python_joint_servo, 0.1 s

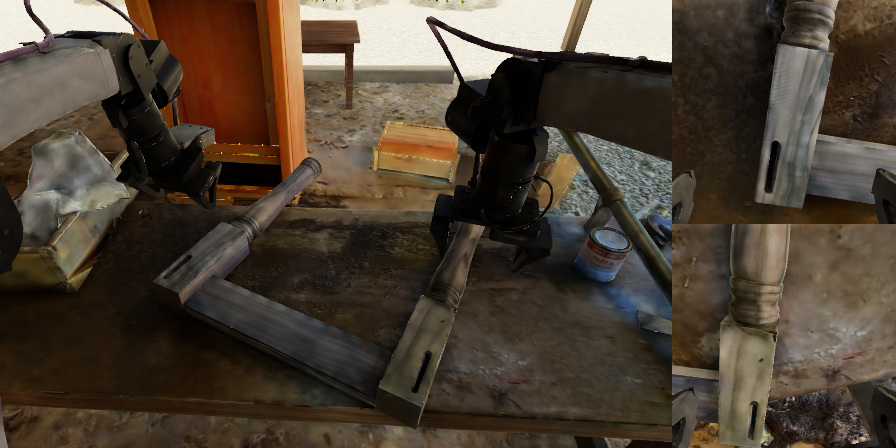R joints 19 104 94 -78 1 37, 328 -199 169, 5 -1 -100, -31 -95 -1, 90. L joints -8 118 114 -70 3 10, 454 239 178, 27 -8 -96, -31 -95 -1, 90. Camera -82 1 555, 78 -1 -63, -1 -100 0
right.servo_j([0.339, 1.808, 1.643, -1.356, 0.022, 0.651])
right.gripper.move(0.090)
left.servo_j([-0.136, 2.063, 1.992, -1.222, 0.044, 0.170])
left.gripper.move(0.090)

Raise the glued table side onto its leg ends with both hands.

right.servo_j([0.372, 1.918, 1.686, -1.346, -0.026, 0.762])
left.servo_j([-0.163, 2.233, 2.156, -1.254, 0.046, 0.220])
